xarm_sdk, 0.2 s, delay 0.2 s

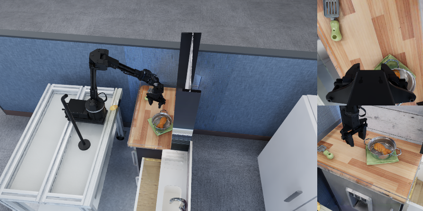R 293 68 74, -1 0 -100, 96 -29 -1, 40. Camera 404 -693 1028, -8 62 -78, 99 13 0
arm.set_servo_cartesian([293.3, 67.5, 73.5, -179.2, 0.0, 73.0])
arm.set_gripper_position(689)

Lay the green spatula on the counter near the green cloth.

arm.set_servo_cartesian([268.2, 112.2, 74.5, -179.8, 0.2, 74.8])
arm.set_gripper_position(711)
